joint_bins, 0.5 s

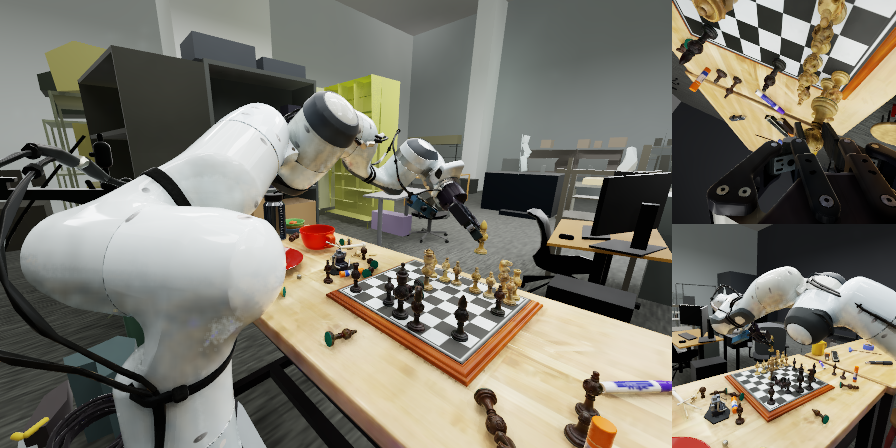R joints 36 58 -46 -57 -9 85 80, 686 -42 158, -27 -73 -62, 92 0 -40, 24. Camera -39 -310 370, 64 73 -25, 75 -66 0

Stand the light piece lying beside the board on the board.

127 130 129 127 129 130 129 1
